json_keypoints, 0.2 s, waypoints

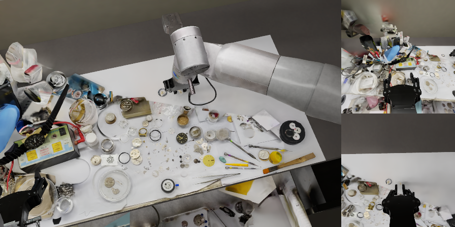R 568 -109 33, 21 -4 -98, -23 -97 0, 18. L 460 311 159, 81 -10 -58, -14 -99 -2, 70. Camera 194 105 847, 36 -18 -92, -45 -90 0
{"right": {"points": [542.9, -103.2, 149.9, 572.6, -90.0, 32.8, 564.0, -127.1, 32.6]}, "left": {"points": [363.1, 323.1, 229.4, 453.7, 266.9, 158.3, 466.1, 356.0, 160.6]}}

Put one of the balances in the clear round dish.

{"right": {"points": [547.4, -102.7, 137.6, 576.6, -90.4, 20.4, 568.2, -126.6, 20.4]}, "left": {"points": [363.0, 322.9, 229.3, 453.8, 266.9, 158.3, 466.0, 356.0, 160.6]}}
